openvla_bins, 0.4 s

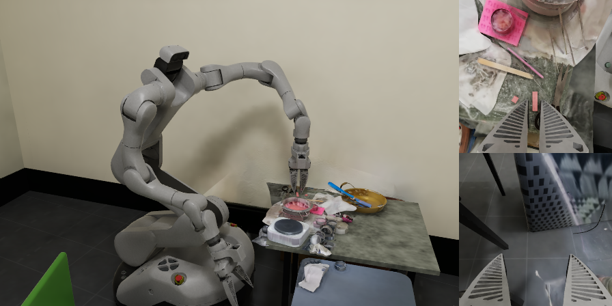R 53 554 1562, 45 89 8, -46 31 -83, 119. L 322 175 1905, 0 94 35, -100 -2 7, 21. Base. Camera 842, 0 -94 -34

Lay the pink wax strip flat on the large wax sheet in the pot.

128 128 128 128 128 128 253 128 134 131 129 128 128 44 128 128 128
